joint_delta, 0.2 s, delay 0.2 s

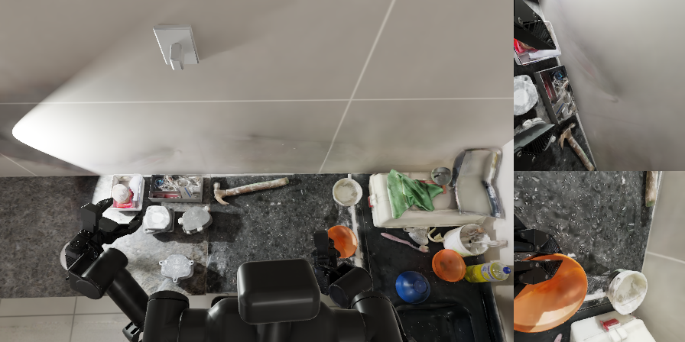R joints 27 -30 19 -132 -39 50 -51, 292 -228 67, 59 -20 -78, 0 -97 26, 7. L joints 4 8 48 -130 -30 47 -90, 372 451 291, 76 -29 -58, -36 -93 -2, 103. Camera 43 25 1434, 36 1 -93, 1 -100 -1

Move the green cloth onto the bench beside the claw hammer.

R500500501501501499500529
